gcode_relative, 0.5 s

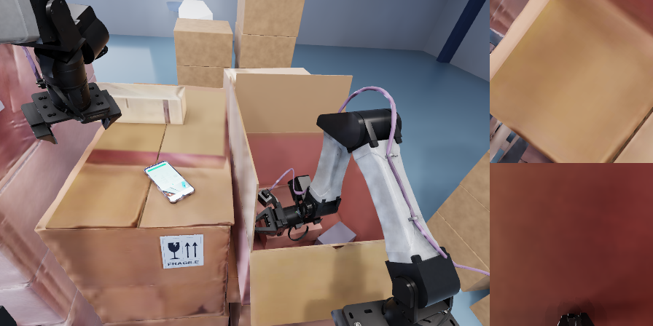R 285 -96 -47, -9 99 -13, 30 -10 -95, 0. L 365 266 214, 34 22 -91, 55 -84 0, 89. Camera -117 33 520, 75 -18 -64, -16 -98 8

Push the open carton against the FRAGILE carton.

T1 G91 G1 X14.5 Y15.7 Z4.9 A0.5 B-1.3 C2.1 S0.0
T2 G91 G1 X0.0 Y0.0 Z0.0 A0.0 B0.0 C0.0 S89.2
